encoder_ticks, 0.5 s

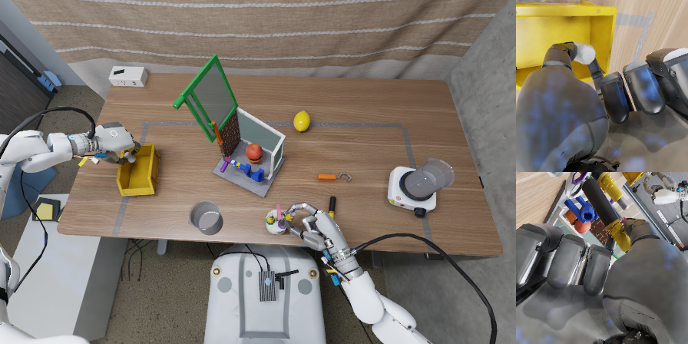R joints -95 -51 -19 -119 -4 21 -26, 341 -67 147, 27 91 -31, -95 29 5, 16, tips -51 -150 234, -50 -175 235, -26 -143 137, -5 -145 133, 14 -152 126. L joints 12 67 44 -61 70 -58 11, 556 457 101, 15 29 -95, 84 -54 -4, 18, tips -56 156 215, -58 184 217, -29 154 120, -8 155 117, 11 162 110. Camera 146 2 863, 42 2 -91, 2 -100 -2
967,1473,1834,698,2007,2288,1751,16,-51,-150,234,-50,-175,235,-26,-143,137,-5,-145,133,14,-152,126,2184,2812,2546,1352,2847,1390,2174,18,-56,156,215,-58,184,217,-29,154,120,-8,155,117,11,162,110

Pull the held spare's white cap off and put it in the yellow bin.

967,1473,1834,698,2007,2288,1751,9,-51,-149,234,-50,-176,236,-26,-143,137,-5,-145,133,14,-152,125,2171,2788,2555,1401,2857,1396,2175,13,-57,155,215,-58,184,217,-29,154,120,-8,155,117,11,162,110
